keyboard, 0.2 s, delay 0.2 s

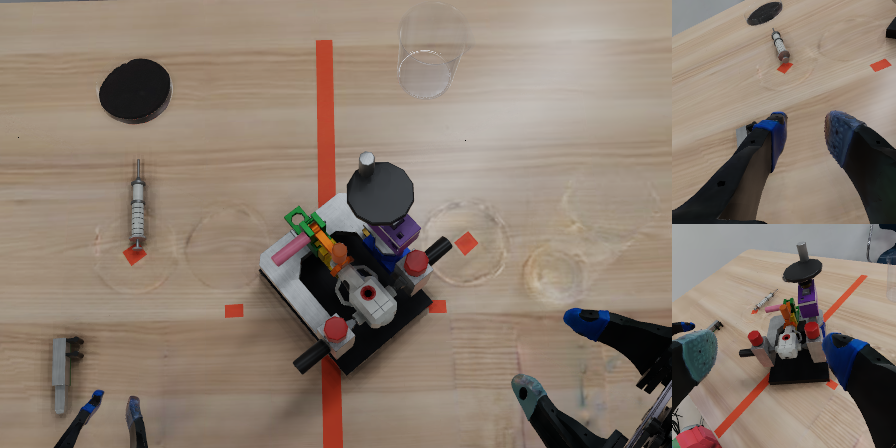R 157 573 86, -75 18 64, 66 32 68, 69. L -205 733 63, 7 28 96, 93 33 -17, 24. Camera 816, 0 95 30, 100 0 0

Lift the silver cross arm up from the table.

L> a18 f10 s10 k4 q4 l5
